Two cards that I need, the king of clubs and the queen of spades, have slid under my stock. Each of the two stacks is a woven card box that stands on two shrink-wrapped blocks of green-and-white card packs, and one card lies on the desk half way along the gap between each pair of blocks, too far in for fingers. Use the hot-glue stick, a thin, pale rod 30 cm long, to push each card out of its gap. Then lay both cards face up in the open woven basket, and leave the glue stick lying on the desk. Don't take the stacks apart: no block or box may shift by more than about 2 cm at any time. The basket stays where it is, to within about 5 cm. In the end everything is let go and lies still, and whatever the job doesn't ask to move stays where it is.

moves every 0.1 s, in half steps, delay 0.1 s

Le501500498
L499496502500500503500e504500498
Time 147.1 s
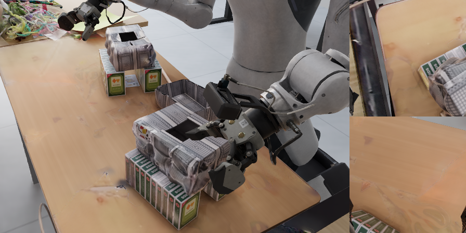C535 R420610505444558441427499569121e525603564 L512605360421557477472500596121e603601433

L495492504502502504500e509498494
L494490505503504507500e512498489
L494486505504504508500e518496485
L495486507506504509500e522496483
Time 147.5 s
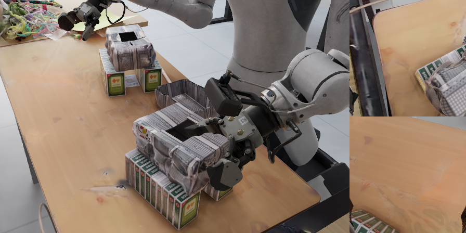C535 R420610505444558441427499569121e525603564 L510602361417552480475496597121e606601431

L493482510506506512500e525494481
L492480511509506511500e529492479
L494476513511506512500e533490474
L494472513511508515500e536488474
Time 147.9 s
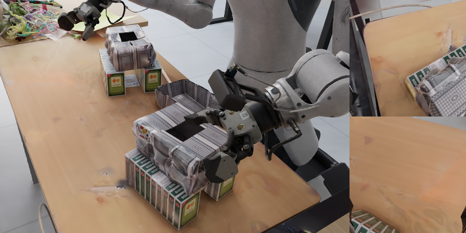C535 R420610505444558441427499569121e525603564 L508597364412545487479488597121e611599427

L495474514514508515500e538484473
L497472515517506514500e541482470
L497468515517506514500e542478468
L500468514520506514500e543474467
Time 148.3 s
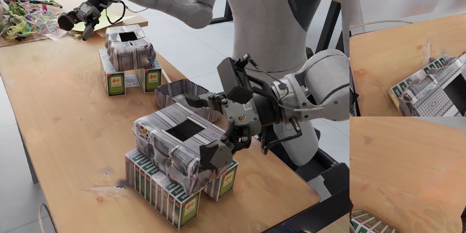C535 R420610505444558441427499569121e525603564 L507589367406535496487474596121e618595421

L501466513522506513500e544470465
L503466510525504513500e545466463
L503466507528502512500e544462462
L505470503529502511500e542460461
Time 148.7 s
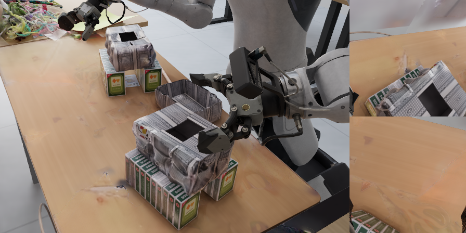C535 R420610505444558441427499569121e525603564 L507580369403523505493455589121e627589413

L504472501530502509500e540456460
L503474495533498506500e539450459
L502478490535496503500e536448459
L502484487536496501500e532444459
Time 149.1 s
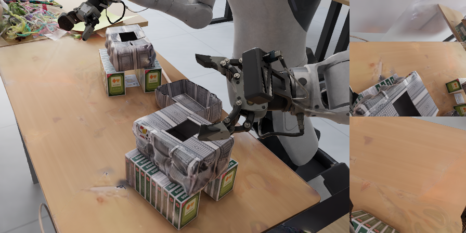C535 R420610505444558441427499569121e525603564 L507573369402515509497434575121e634579405

L501488481537492499500e529440459
L502496477538490495500e526438460
L501504474537490492500e519436459
L499512470538488488500e513432460
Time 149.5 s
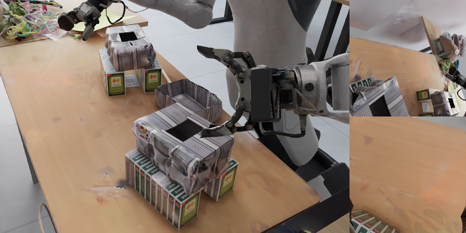C535 R420610505444558441427499569121e525603564 L507570364401514506492415552121e639567397

L499520467538484485500e509430460
L499528467537482482500e504430463
L500538468537482479500e498430464
L502544470535482478500e493430465
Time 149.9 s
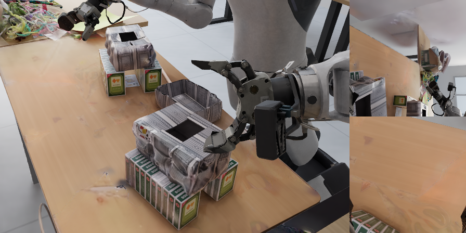C535 R420610505444558441427499569121e525603564 L507575357403524499477406524121e640553390

L505552469535480475500e487430466
L510560473532478471500e483432468
L513564478532480469500e478434472
L517568483530480468500e472436473
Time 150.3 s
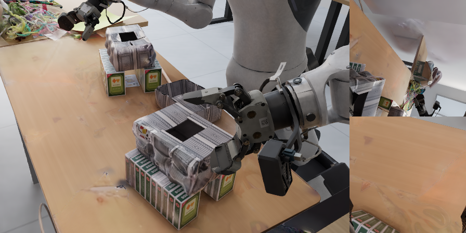C535 R420610505444558441427499569121e525603564 L509587351411546492455411491121e636538383

L523568485526478467500e468438475
L529568491525480464500e466440479
L531568497524482463500e461444480
L533566499521482466500e457446482
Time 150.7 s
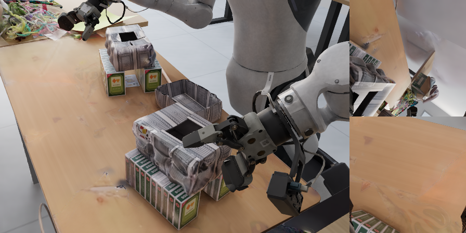C535 R420610505444558441427499569121e525603564 L513600349425565491440426469121e631527379

L538560502520482465500e457448484
L540554506518484464500e455454488
L542554513515486464500e454458489
L544550514514486466500e454462492
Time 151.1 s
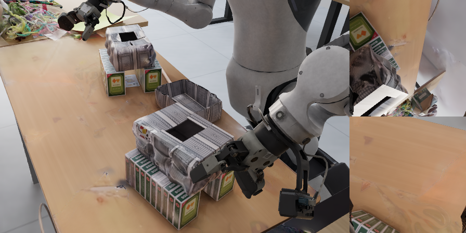C535 R420610505444558441427499569121e525603564 L521611351445583493429449452121e622518376

L545544520514486466500e456466493
L543538518513488468500e455470495
L542534520514490470500e456472496
L541530519510490473500e458476497
